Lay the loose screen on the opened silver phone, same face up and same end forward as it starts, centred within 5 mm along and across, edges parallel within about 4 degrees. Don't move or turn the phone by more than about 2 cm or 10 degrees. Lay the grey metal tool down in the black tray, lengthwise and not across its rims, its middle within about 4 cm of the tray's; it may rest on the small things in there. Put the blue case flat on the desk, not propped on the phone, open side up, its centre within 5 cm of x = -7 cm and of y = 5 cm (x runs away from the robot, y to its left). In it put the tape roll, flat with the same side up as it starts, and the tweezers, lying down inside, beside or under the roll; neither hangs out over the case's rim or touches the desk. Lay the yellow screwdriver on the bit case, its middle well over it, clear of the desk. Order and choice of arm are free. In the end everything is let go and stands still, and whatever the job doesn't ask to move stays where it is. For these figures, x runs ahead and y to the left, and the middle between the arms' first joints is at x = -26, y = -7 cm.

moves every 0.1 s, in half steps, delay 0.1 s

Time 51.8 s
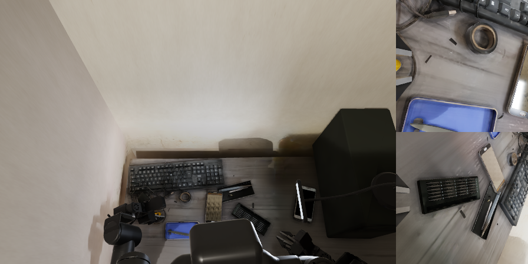C564 R573820287446567552569500572016e629716213 L451832312546588512525500403022e426772221

L502500500500500500489
L502500502500500500491
L502500502500500498491
L500500500502500500491
hold
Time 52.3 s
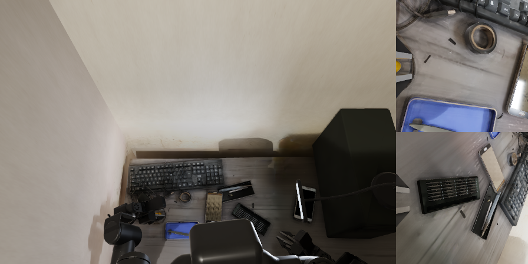C564 R573820287446567552569500572016e629716213 L452832313547588512525500403019e426772221

hold
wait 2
L502500502
L506498501
L518496502
L528494503
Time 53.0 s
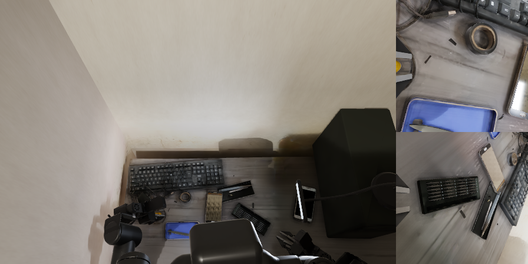C564 R573820287446567552569500572016e629716213 L452832313546588513526501403019e426772221

L543494506
L553496509
L561496510
L563494510e510508517
L563494510e506506520
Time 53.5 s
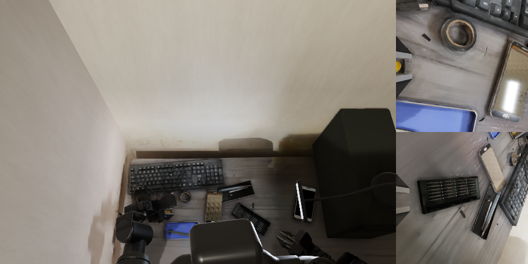C564 R573820287446567552569500572016e629716213 L463831314546588513526500404019e431775223

L561494510
L561488510
L563482510
L559474508e506506524
L555468509e499506528
